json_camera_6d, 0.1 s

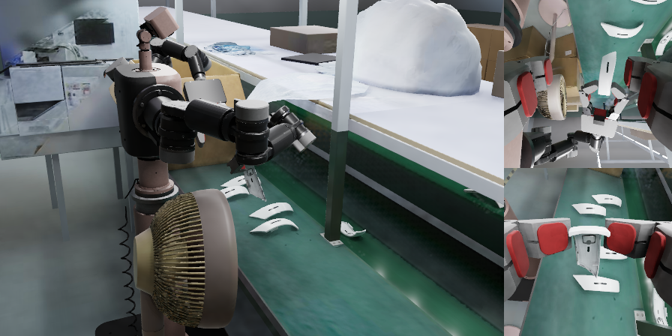R -14 -9 1809, -21 32 92, 90 -32 31, 9. L -121 -98 1922, 28 86 -43, 94 -16 29, 106. Camera 867, 0 -94 -34
{"right": {"position": [-0.014, -0.009, 1.809], "rotation": [-0.392, -0.893, 0.220, 0.895, -0.316, 0.314], "gripper": 0.009}, "left": {"position": [-0.121, -0.098, 1.922], "rotation": [-0.179, 0.481, 0.858, 0.945, -0.160, 0.287], "gripper": 0.106}}

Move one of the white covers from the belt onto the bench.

{"right": {"position": [-0.063, -0.047, 1.837], "rotation": [-0.265, -0.960, 0.091, 0.924, -0.226, 0.308], "gripper": 0.000}, "left": {"position": [-0.120, -0.099, 1.923], "rotation": [-0.176, 0.477, 0.861, 0.946, -0.161, 0.283], "gripper": 0.106}}
